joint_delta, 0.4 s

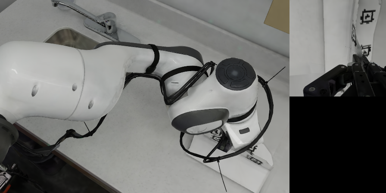R joints -29 19 -14 -105 11 138 43, 523 -457 133, 21 -12 -97, 98 -1 21, 9. Camera 65 -455 926, 48 28 -83, 50 -87 0

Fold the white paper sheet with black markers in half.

R520639495700442351572491
